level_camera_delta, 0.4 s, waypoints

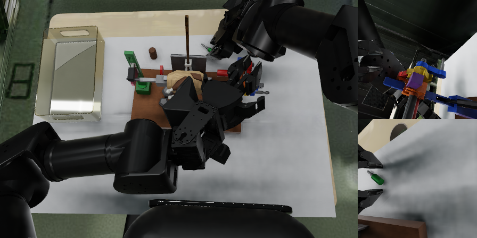R 51 803 446, -43 89 12, -26 0 -97, 36. L 111 575 278, 59 16 79, -79 33 52, 22. Camera 821, -6 96 29, 100 6 0

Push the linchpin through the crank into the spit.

R498500499499500501464 L500500500500500500501
